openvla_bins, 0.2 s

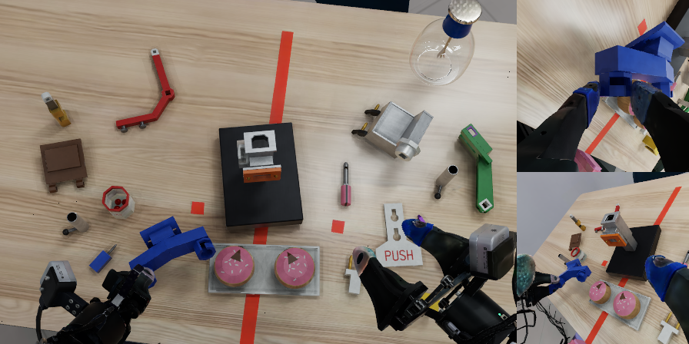R 139 73 664, -64 -62 44, 70 -24 68, 90. L -157 149 816, 30 -33 89, 49 -75 -45, 26. Camera 895, 0 -32 -95

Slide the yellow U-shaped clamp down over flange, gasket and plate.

128 128 128 128 128 128 254 144 118 129 153 124 144 35
